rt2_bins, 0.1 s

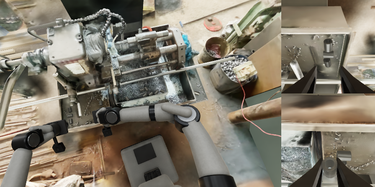R 443 116 161, 29 -4 -96, 11 99 -1, 20. L 448 335 209, 28 -3 -96, 12 99 1, 35. Camera 256 -22 986, 26 -10 -96, -35 -94 0

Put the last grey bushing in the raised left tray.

0 129 135 120 128 128 128 255 128 128 128 128 128 128 155
